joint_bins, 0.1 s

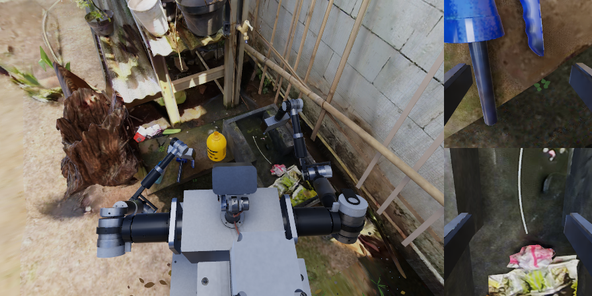R joints 148 -82 -102 -66 21 110 -12, 636 -280 289, 19 9 -98, 39 -92 -1, 55. L joints -110 -85 131 -95 -13 95 -31, 544 240 145, 20 -7 -98, -21 -98 3, 60. Camera -198 40 1450, 53 -2 -85, -4 -100 0

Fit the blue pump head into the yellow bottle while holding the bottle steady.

128 128 128 128 128 128 128 172 130 130 125 129 129 124 129 185
